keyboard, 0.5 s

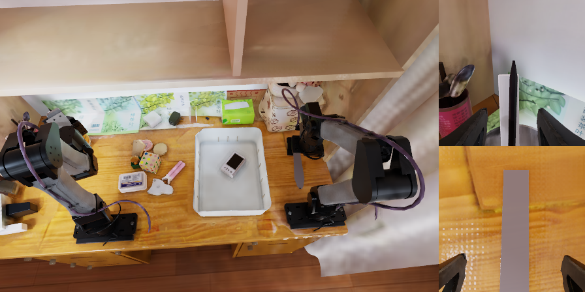R 307 809 444, 3 99 17, 100 -2 -7, 74. L -567 695 511, -69 2 72, 72 -1 69, 39. Camera 858, 0 86 51, 100 0 0

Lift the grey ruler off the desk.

R> d2 f11 s1 e1
